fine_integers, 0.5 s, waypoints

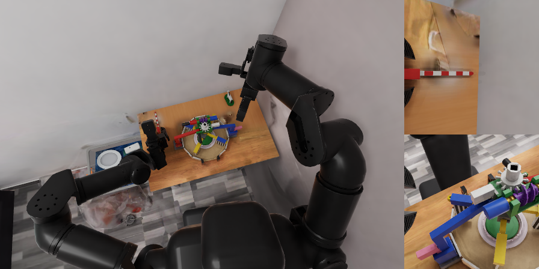R 438 -133 219, -49 26 -83, 75 -36 -56, 24. L 503 230 26, 70 8 -71, 12 -99 1, 29. Camera 163 52 908, 31 -4 -95, -15 -99 -1
43835,-13252,21926,-22116,-13752,4045,2435,50320,23010,2624,-28629,-1773,-11910,2918

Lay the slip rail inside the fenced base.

43836,-13258,21923,-22116,-13760,4050,2403,50354,23025,2677,-28627,-1778,-11978,0
